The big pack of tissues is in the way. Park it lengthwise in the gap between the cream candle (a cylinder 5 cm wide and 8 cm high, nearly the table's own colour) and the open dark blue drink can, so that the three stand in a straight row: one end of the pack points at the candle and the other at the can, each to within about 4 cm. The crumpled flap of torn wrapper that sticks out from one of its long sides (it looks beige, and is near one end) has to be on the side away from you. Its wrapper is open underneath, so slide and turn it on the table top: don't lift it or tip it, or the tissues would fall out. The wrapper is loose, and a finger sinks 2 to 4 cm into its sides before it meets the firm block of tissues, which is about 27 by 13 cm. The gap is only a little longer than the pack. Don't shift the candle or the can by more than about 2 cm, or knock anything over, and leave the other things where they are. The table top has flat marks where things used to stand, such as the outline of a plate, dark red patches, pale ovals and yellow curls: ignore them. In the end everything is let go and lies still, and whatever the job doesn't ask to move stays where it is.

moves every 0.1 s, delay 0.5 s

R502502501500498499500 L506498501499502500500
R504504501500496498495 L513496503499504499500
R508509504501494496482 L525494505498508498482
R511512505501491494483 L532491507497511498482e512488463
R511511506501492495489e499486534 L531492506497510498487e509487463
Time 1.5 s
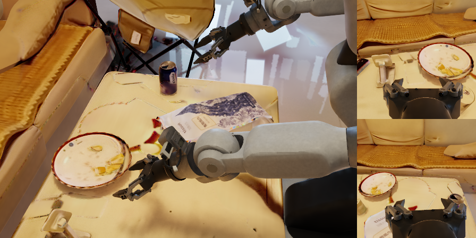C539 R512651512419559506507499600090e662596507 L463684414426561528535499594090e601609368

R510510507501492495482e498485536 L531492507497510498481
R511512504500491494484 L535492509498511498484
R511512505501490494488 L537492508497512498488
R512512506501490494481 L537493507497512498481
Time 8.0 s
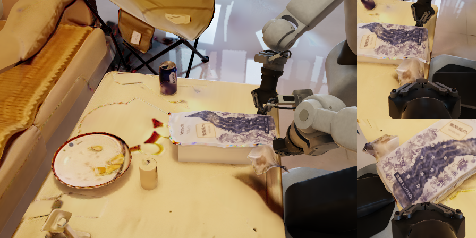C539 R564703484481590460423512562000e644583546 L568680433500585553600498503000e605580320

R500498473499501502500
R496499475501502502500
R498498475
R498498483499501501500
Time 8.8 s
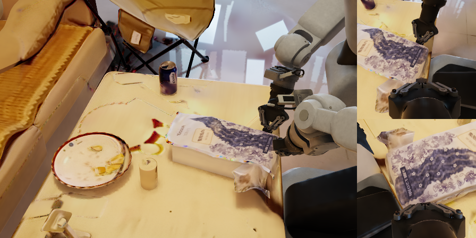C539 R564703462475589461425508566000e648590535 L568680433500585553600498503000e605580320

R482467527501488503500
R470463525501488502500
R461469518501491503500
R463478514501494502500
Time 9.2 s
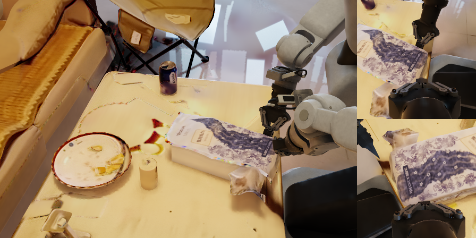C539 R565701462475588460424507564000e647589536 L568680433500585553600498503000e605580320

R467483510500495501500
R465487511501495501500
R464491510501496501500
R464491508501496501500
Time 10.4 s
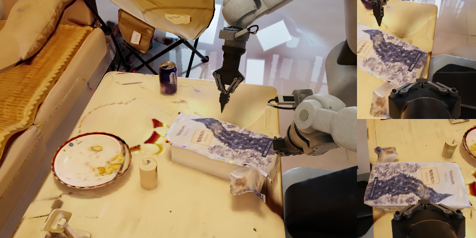C539 R531680477484588455408504540000e620586549 L568680433500585553600498503000e605580320

R462503506
R478502505501499500500
R482502504
R481503503501498500500
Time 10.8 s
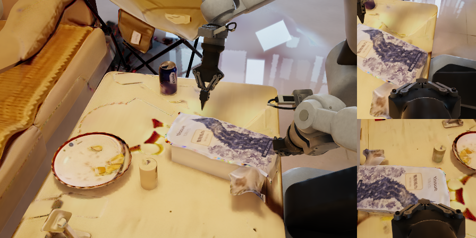C539 R517679479485588454407503536000e607588547 L568680433500585553600498503000e605580320

R477502503
R482502503e486503491
R487502503
R489501502499500500500
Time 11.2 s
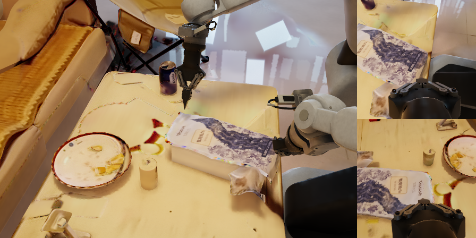C539 R505679481486588454406502533000e596589543 L568680433500585553600498503000e605580320

R490500503
R491501502
R491500501500499500500
R492500501
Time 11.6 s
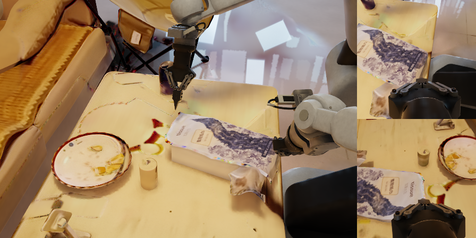C539 R498680481487588454405502531000e590589540 L568680433500585553600498503000e605580320

R492501502
R496501501
hold
hold
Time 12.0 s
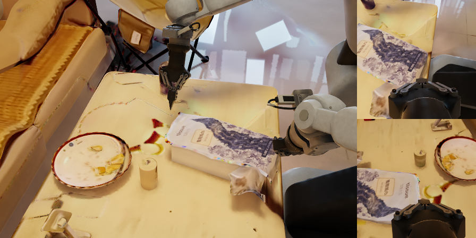C539 R494681482487588454405502531000e587589539 L568680433500585553600498503000e605580320

hold
R499508499 L503508501
R499517498 L505517502
R502528496500499500500 L506528505500499500500
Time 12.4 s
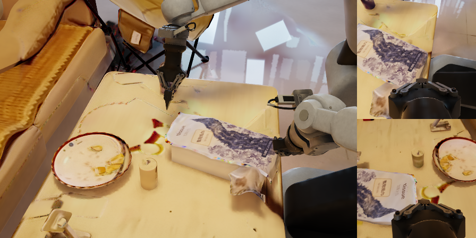C539 R492681482487588454405502530000e585589537 L568680433500585553600498503000e605580320

R504535495 L505534506
R506529495 L505528505
R514525492501499499500 L495524507499498500500e505515517
R519524489 L485523513e501520522
R517517490 L488515510
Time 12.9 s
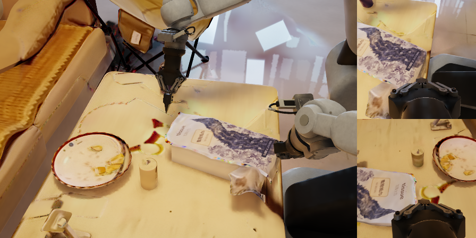C539 R491685481487587453405501530000e584590536 L569684434500585553600498503000e606581321

R513508493 L488507505500499501500
R508501494 L490503506
R513501494 L486500509
R514500494 L485500508
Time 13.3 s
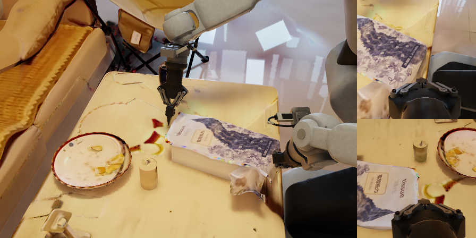C539 R494695479487588454404501529000e583593532 L569695437500585552600498504000e608587327

R511500500 L488500506
R509500504500500501500 L488500505499500500500
R509500514500501502500 L485499507497501500500
R509500522501501503500 L482498508496501500500
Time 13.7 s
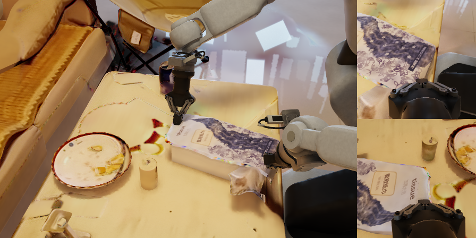C539 R499699475488588454404502528000e587595531 L565698440499585552600498506000e606591331

R510501530502502504500 L478497511496502501500e488513516
R512501532502502504500 L477497513495503501500e487514519
R511501524502502502500 L480497512497502501500
R511501523502502502500 L478497513497502502500
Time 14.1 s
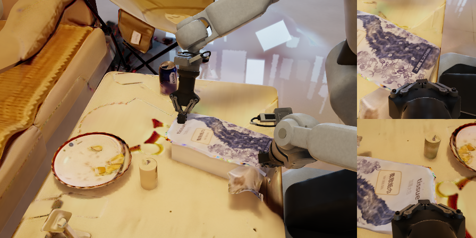C539 R502699477486588455404500529000e591595534 L563699441501586551600496504000e604593334

R513500525502502503500 L479498514496502502500
R513501524502501502500 L479497516498502503500e491511518
R514501522502501502500 L479496516498502503500e493511520
R515500524502502503500 L478497518497502502500
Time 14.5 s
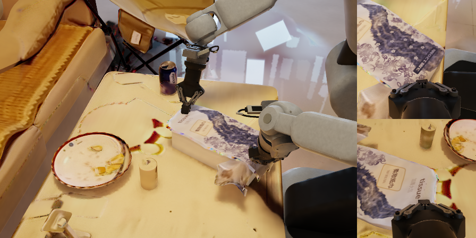C539 R505699490479589459405493532000e598592540 L557699443504590544600495501000e599597339

R514501522502502502500 L478496517498501503500
R515501520502502502500 L476496518498502504500
R517500523503502503500 L475497520498503504500e490510526
R517501520503501502500 L476496520499503504500e496510526
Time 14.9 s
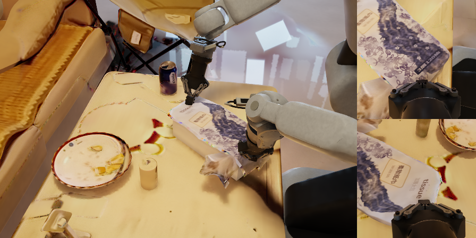C539 R508699501475589463407488534000e605590545 L551700446505592538600496498000e593601345

R516500517503501502500 L474496520500502503500
R516500518503502502500 L468496522499502504500
R515500515503502501500 L469496520499502505500
R510501508503502501500 L470496519501503505500e491505522
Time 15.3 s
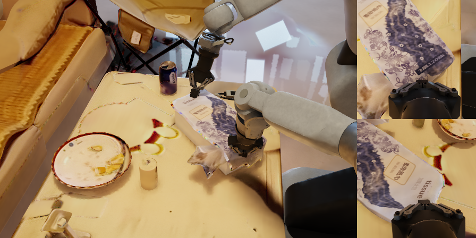C539 R512699513469590469409482537000e612587549 L544700451503594533600499495000e588604351

R507501506503502502500 L469497519501503504500e492505523
R506501504 L470496517502501504500
R501501497501500500500 L467495513502501503500
R495500494502501500500 L466495512502502503500
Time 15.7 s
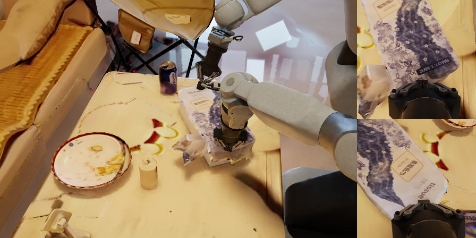C539 R517699524465591476411476539000e619583552 L534700456500595530600503492000e583607360

R494500493 L468495511502502503500
R486499489500500501500 L469495508502501502500
R479499488501500501500 L467496507503501502500e486499513
R480498487 L469495505502501502500e488499511
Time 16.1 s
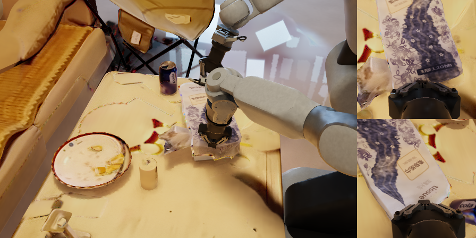C539 R519699529463591481413472540000e621581553 L523701460496596529599507488000e579608367

R478499486 L472496504
R473499487 L468496504
R474498486 L470495503502500501500
R473498487499500501500 L471495505
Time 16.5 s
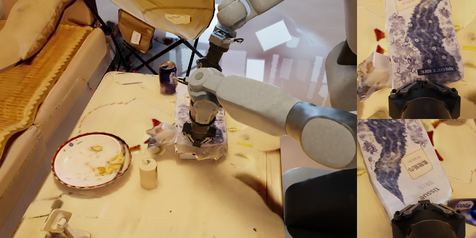C539 R516699529462592485413471541000e619583552 L511701460494595530599510486000e572607370

R471499490 L471496507
R472498489 L471495506
R477498492 L477496509502501501500e479492506
R482499494500500500500 L481496511e480491505
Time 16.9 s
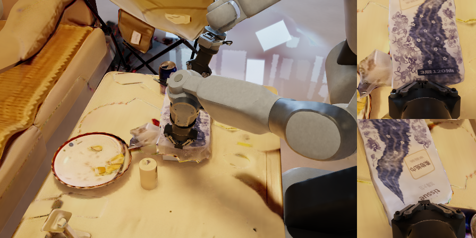C539 R507699527462591486414470541000e612586549 L498700458493595530598512486000e565606374

R482498493 L482496509
R487498491 L488496508
R490498494 L493496511
R491498495 L493496512
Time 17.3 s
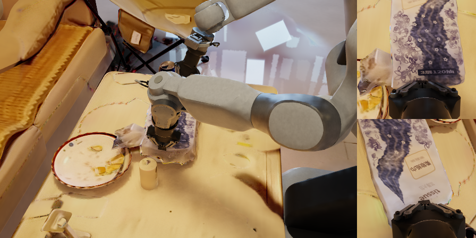C539 R497699526462591487414470541000e605589546 L487700457493595531598512486000e558603377

R493498494 L494496511
R496498496 L497496507e493496496
R498498499 L500496504e494496492
R498498500 L499496500
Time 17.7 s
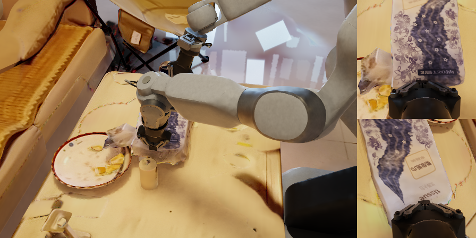C539 R492700526462592488414470541000e600589544 L481700457493595531598512485000e552601378

R498498504 L499496499
R498498505 L499497499
R499498504
R500499503
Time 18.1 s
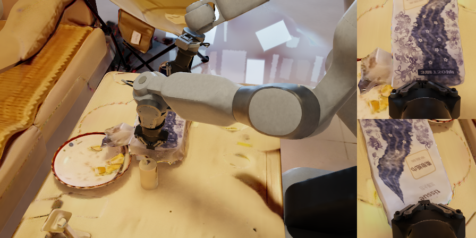C539 R491700526462592487414470541000e599589544 L480700458493595531598512486000e550600379

R500499502
hold
hold
hold
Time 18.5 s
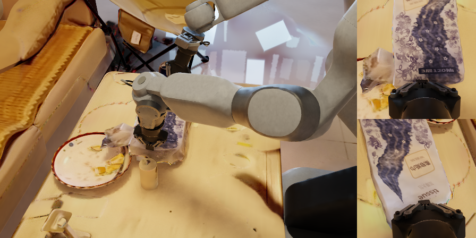C539 R490699527462591486414470541000e598589544 L479699457493594532598513485000e549599377

hold
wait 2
R500496503 L499496497
R501492506 L499492494
R502478509 L500479490
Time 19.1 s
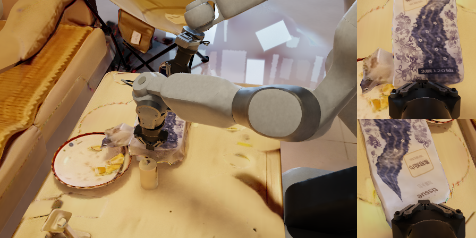C539 R490699527462591486414470541000e599589544 L479699457493594532598513485000e550599376

R503467509 L502468489
R505459507 L504458492
R509456504 L508454494
R516456502500499501540 L515454495501501501540
R519457501500499501540 L518456495501500501540
R524464499500499500540 L523463495501500500540
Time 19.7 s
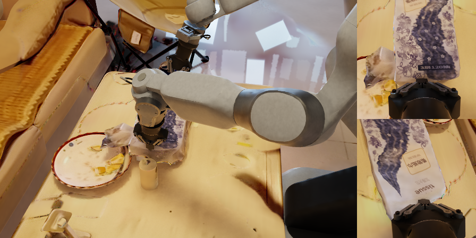C539 R491693530462592486414471541000e601586547 L480694454493594532598512485000e550598372

R525469498500500501540 L525468495501501500540
R521481498500500500540 L521480495501501500540e516503488
R515490498500499500539 L515488497500500501539e515506496
R506495498500500500524 L508495500500500500524
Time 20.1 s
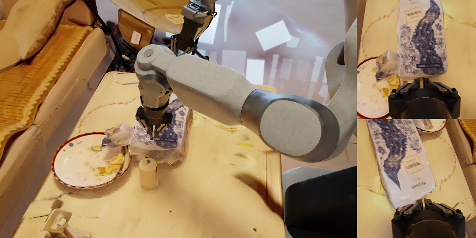C539 R496676533462591486414470541017e609579556 L484677451493594532598513485017e552597361

R502499500500500500511 L503497502501500500511
hold
hold
hold
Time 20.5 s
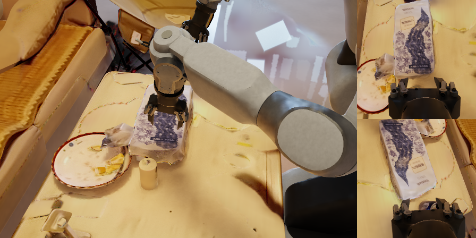C539 R505666533462591486414470541073e617571561 L492667448493594533598513485073e556596354

hold
hold
hold
hold
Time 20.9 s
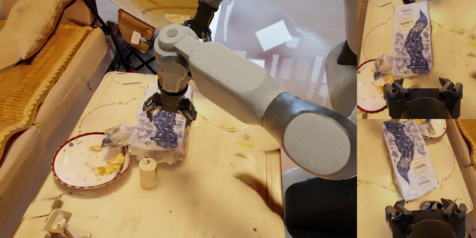C539 R506665533462591486414470541089e619570562 L493666448492594533598513485089e558597354

hold
hold
hold
hold
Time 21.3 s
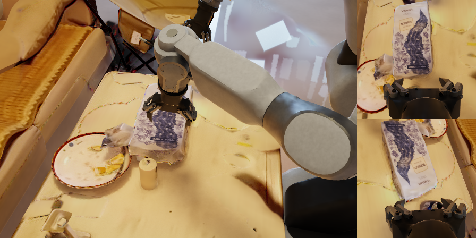C539 R506665533462591486414470541089e619570562 L493666448492594533598513485089e558597354

hold
hold
hold
